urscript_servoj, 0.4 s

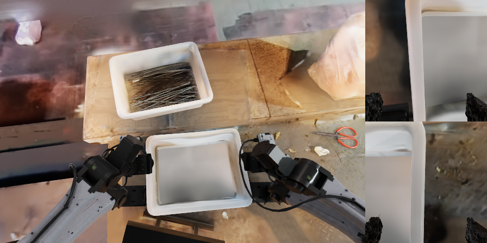R joints 48 41 37 -64 12 43, 133 -214 123, 40 13 -91, 7 -99 -12, 75. L joints -37 46 41 -68 5 -41, 117 204 125, 18 -24 -95, 1 -97 24, 75. Camera 26 50 856, 33 0 -94, -3 -100 -1
servoj([0.8442, 0.7177, 0.6436, -1.1083, 0.2129, 0.7447]) # right
rq_move(51) # right
servoj([-0.6494, 0.8046, 0.7120, -1.1802, 0.0848, -0.7102]) # left
rq_move(53) # left

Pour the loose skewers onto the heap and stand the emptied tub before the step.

servoj([0.7255, 0.7155, 0.7215, -1.2425, 0.0885, 0.6501]) # right
rq_move(50) # right
servoj([-0.5577, 0.8088, 0.7951, -1.3108, 0.0504, -0.6008]) # left
rq_move(52) # left
